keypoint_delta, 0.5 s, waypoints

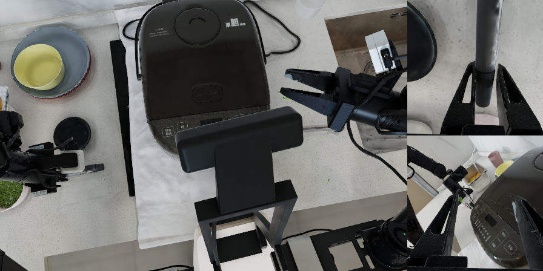R 136 454 196, -95 3 31, 27 58 77, 55. L -324 743 97, 17 98 4, 18 1 -98, 18. Camera 789, 0 97 24, 100 0 0

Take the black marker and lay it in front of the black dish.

R500500500499497497501502504 L500515505497499514502499486
